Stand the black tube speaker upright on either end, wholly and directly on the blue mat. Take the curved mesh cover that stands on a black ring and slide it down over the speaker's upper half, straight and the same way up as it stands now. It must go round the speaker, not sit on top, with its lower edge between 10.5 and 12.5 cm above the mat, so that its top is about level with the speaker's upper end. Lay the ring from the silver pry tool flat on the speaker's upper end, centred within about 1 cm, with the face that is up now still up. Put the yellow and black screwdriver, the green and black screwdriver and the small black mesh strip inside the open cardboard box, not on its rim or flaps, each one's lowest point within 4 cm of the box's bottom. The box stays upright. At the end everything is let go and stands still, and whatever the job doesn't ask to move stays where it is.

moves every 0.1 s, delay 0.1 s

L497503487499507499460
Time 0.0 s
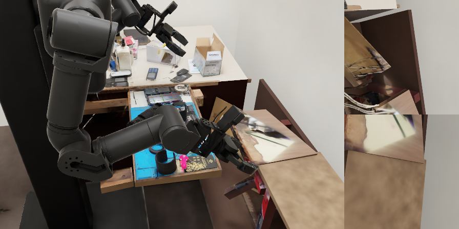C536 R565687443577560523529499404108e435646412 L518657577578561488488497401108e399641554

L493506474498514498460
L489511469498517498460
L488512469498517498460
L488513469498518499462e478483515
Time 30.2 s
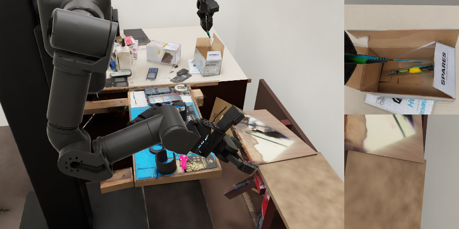C536 R565687443577560523529499404108e435646412 L542661653511597521405516474011e455592607

hold
L498509499
L495519498
L496529497
L498532497
L501533495
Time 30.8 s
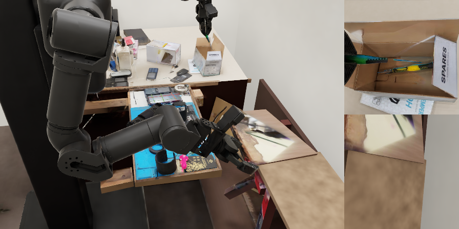C536 R565687443577560523529499404108e435646412 L541670652512597521405517475011e456594606

L503533495
L504533496
L504533496
L504533496
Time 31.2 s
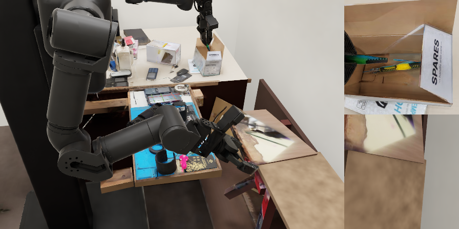C536 R565687443577560523529499404108e435646412 L543683651512597521405517475011e461599602

L504533496
L503528496
L503522497
L502513499
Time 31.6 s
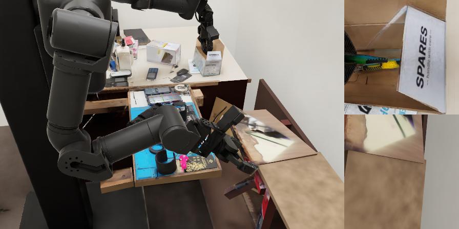C536 R565687443577560523529499404108e435646412 L545694650511597521405517475011e467603597

L501506499e510502492
L500501501500500501514
L501500498499500500509
L501499499499500500507
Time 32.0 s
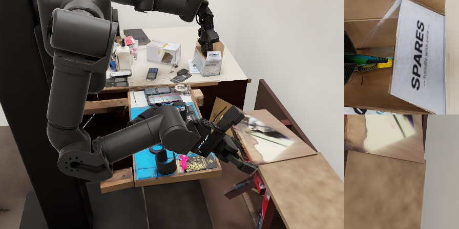C536 R565687443577560523529499404108e435646412 L545696650511597521405516475018e470603595

hold
hold
L501500498
hold
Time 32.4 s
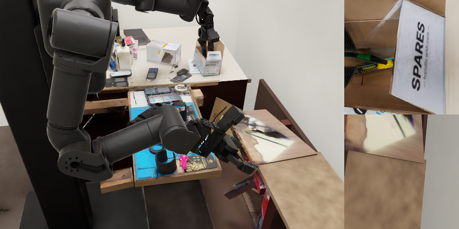C536 R565687443577560523529499404108e435646412 L545696650511597521405516474019e469603595

L499490500
L496479502
L494465506
L493458506
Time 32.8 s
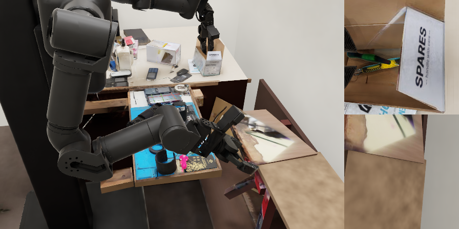C536 R565687443577560523529499404108e435646412 L543688650510597520404515474019e464601599

L494452505
L493451505
L493449506
L494448507
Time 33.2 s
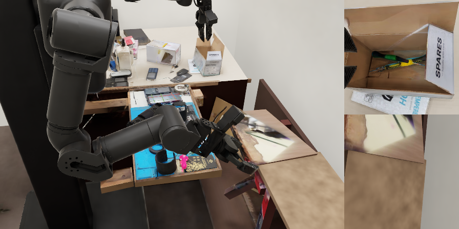C536 R565687443577560523529499404108e435646412 L540670652509597520404515475019e456595606

L498468504
L501488502
hold
hold
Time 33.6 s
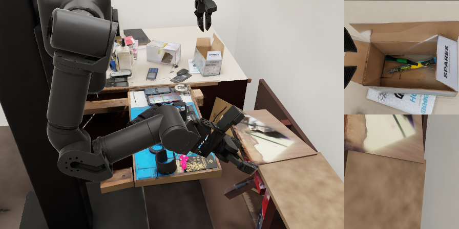C536 R565687443577560523529499404108e435646412 L539661653511597521405516475019e452591608

hold
L496502487499501500540
L492504475497502501540
L489505468497503501540
L488505468497503501526
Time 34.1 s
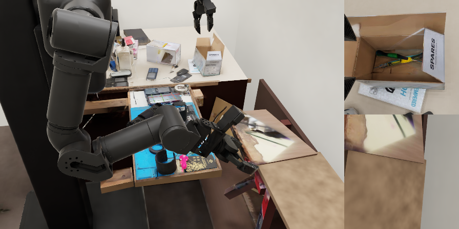C536 R565687443577560523529499404108e435646412 L537662645510598517404514476057e448591609

L488506468497503501515
L488506468497503501507
L488506468496503501500
L488507468496503501500
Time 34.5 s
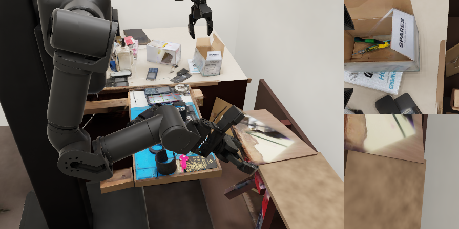C536 R565687443577560523529499404108e435646412 L532665631510599512403512479072e442590611

L489507469497503501500
L489508468497503502500
L488509468497503502500
L487510468497503501500
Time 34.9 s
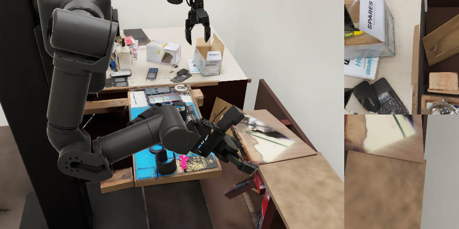C536 R565687443577560523529499404108e435646412 L528668618508599506402509482072e438589612

L487510468497503501500
L488510468497503501500
L488511468497503501500
L488511469496503502500
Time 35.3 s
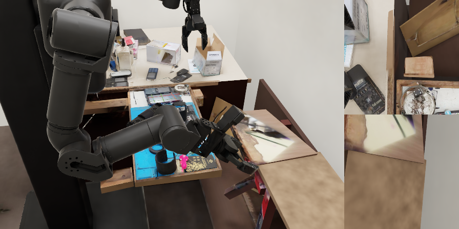C536 R565687443577560523529499404108e435646412 L524671605507600502401508486072e436588612

L488512469496503502500
L489512469497503501500
L488513467497503501500
L488513467496503501500
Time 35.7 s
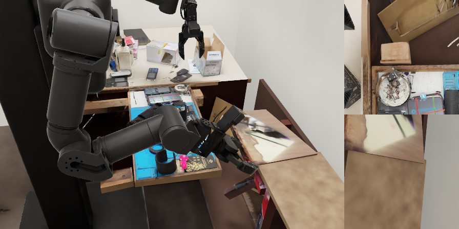C536 R565687443577560523529499404108e435646412 L519676593506600497401505489072e435590612

L488513468496503501500
L488514468497503502500e499513497
L488515467497503502500e500515496
L489515467496503501500
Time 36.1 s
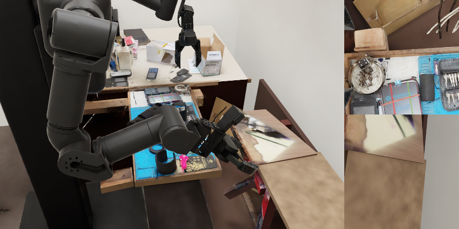C536 R565687443577560523529499404108e435646412 L515681580503600492400502493072e435593611

L490514469496502501500
L489515469496502501500
L493510481
L493509484499502501500
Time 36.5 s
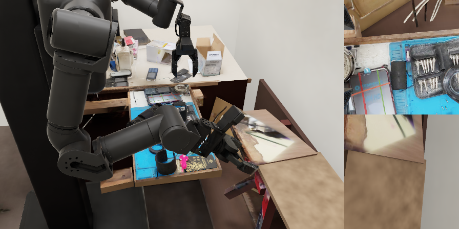C536 R565687443577560523529499404108e435646412 L511686569502599487400501496072e436597610

L494509483499502500500
L492510479497502501500
L496506489
L497505491
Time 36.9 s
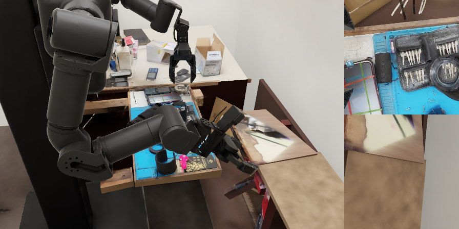C536 R565687443577560523529499404108e435646412 L509689563501599485400500498072e436600609

L497505491499501500500
L496505489
L497504492
L498504493
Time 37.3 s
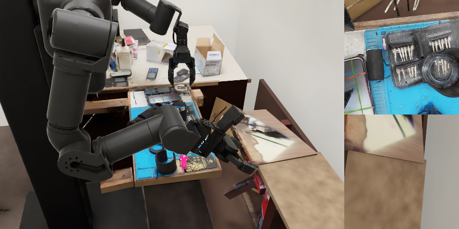C536 R565687443577560523529499404108e435646412 L508691560501599484400500498072e437601608

L498504494
L498503494499501500500
L498503494
L499503495
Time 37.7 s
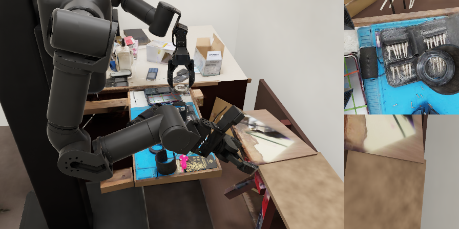C536 R565687443577560523529499404108e435646412 L507692558500599483400500499072e437602608

L499502497
hold
hold
hold
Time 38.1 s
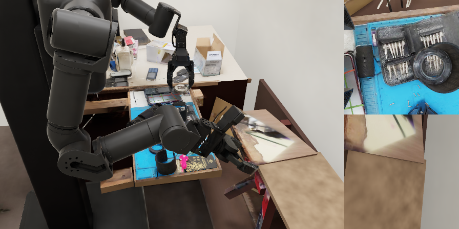C536 R565687443577560523529499404108e435646412 L507692557500599483400500499072e438605606

hold
L499508496506497501494
L498515492511493501494
L496522483510494501495
L496526487510494501500
L496528493505497501500
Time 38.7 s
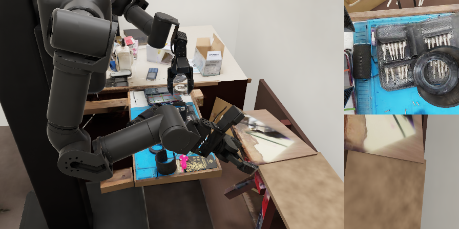C536 R565687443577560523529499404108e435646412 L506700555501600499401501489066e442612602

L497527496
L499522503
L500517500
L500510501
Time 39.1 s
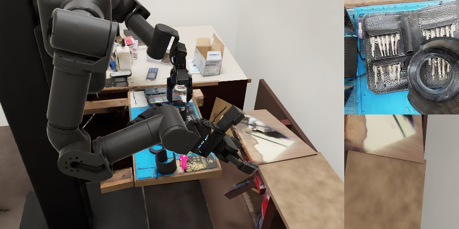C536 R565687443577560523529499404108e435646412 L506709554500600500401500489066e444617598

L500505500
L500502500500499500494
L501501500500499500494
L501500501500500500488
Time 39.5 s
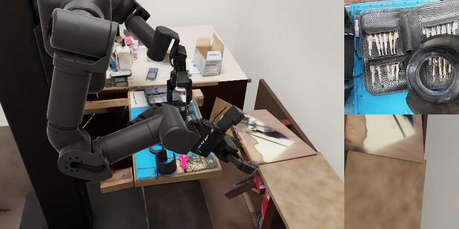C536 R565687443577560523529499404108e435646412 L506710553500600500401500489062e444618598

L501500501500500500488
L500501501500500501488
L499501501500500501488
L499501501500500501494
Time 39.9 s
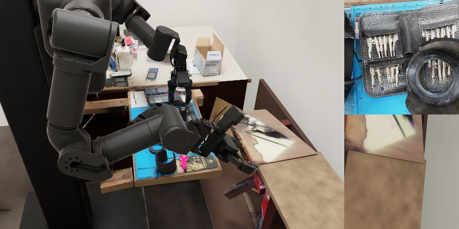C536 R565687443577560523529499404108e435646412 L506710553500600500401500489055e444618598

L499501501501500500494
L499489501501500500494
L499477501500500500504
L502463500
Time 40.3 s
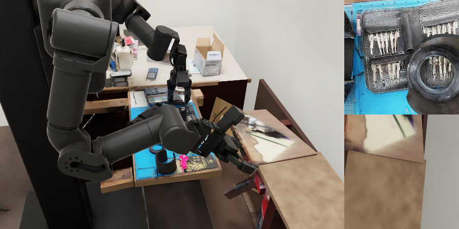C536 R565687443577560523529499404108e435646412 L505707554499600500401499489054e444616599

L505455499
L506469499
L506487499
L502497500
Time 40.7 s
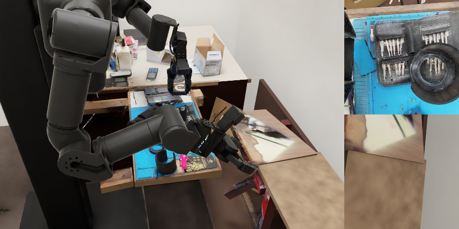C536 R565687443577560523529499404108e435646412 L505696554500600500401500489054e445612601

L502497499
L502497499
L502498500
hold
hold
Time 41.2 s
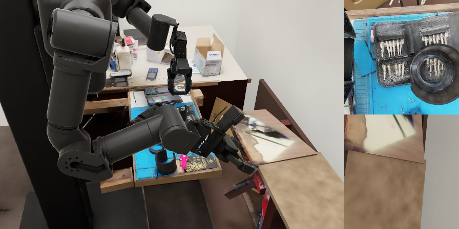C536 R565687443577560523529499404108e435646412 L506695554500600500401500489054e444611602

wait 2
L505495512502505499500
L509490524503510498500
L512486532504512498500
L514486534504512497500
L514486534504512497500
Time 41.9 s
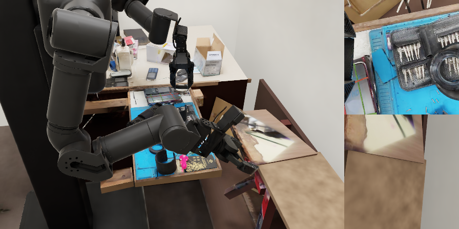C536 R565687443577560523529499404108e435646412 L510690564504600504400503507054e442604606

L513486535505512497500
L514486534505513497500
L513487534504513497500
L513488535504512497500
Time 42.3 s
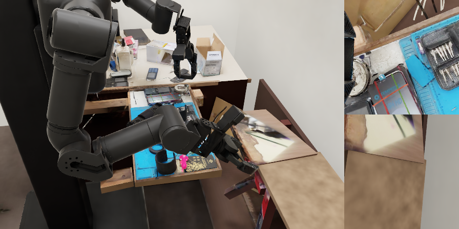C536 R565687443577560523529499404108e435646412 L515685576509599508404506526054e438595610

L513488536504512498500
L514488536504513498500
L515488536505512497500
L514489536505512496500
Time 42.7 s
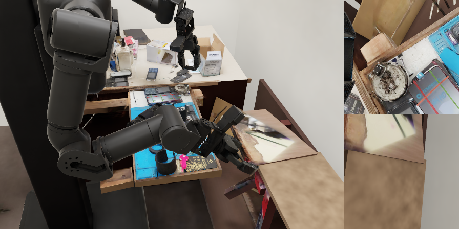C536 R565687443577560523529499404108e435646412 L520680589514598512411507544054e435589612

L514490535504513497500
L513490537504513497500
L514490537504513497500
L513491537505513497500
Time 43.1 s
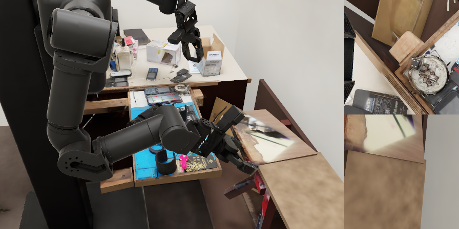C536 R565687443577560523529499404108e435646412 L525677602521597513422508562054e435586613

L514491536504512497500
L514492535504512497500
L515492535504513497500
L514493534504513498500
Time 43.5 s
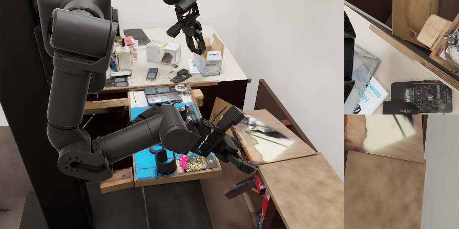C536 R565687443577560523529499404108e435646412 L530674616528595514437507577054e437585613

L515493534504513497500
L515494534503513497500
L514494534503513497500
L513495531503511497500
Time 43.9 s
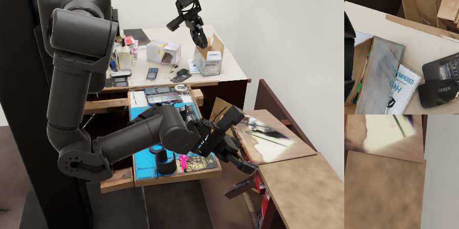C536 R565687443577560523529499404108e435646412 L536672630534593513454504589054e442586612

L511496526503510498500
L509497520502508498500
L505499510501504499500
L503500509501503500500
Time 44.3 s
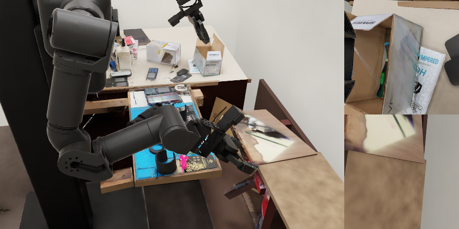C536 R565687443577560523529499404108e435646412 L539670639539591512464502593053e446585611

L504501509501505500500
L504500510501504500504
L503501507501503500500
L500500500500500500504
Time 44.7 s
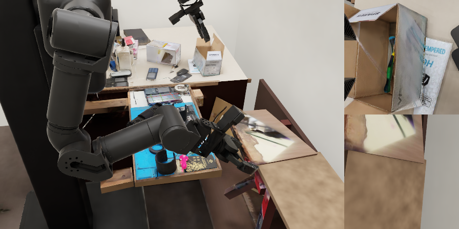C536 R565687443577560523529499404108e435646412 L541670642540591511470501595046e448585611

L500500500500500500504
hold
L500501501500500500504
L500502500500500500504
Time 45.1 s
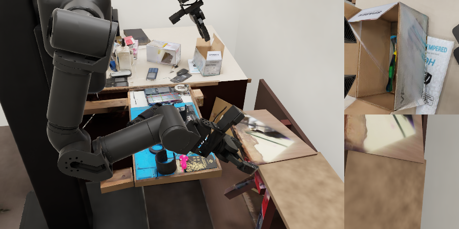C536 R565687443577560523529499404108e435646412 L541669642540591512470501595040e448585611

hold
L499502500500500500504
L499502500
L499501500500500501504
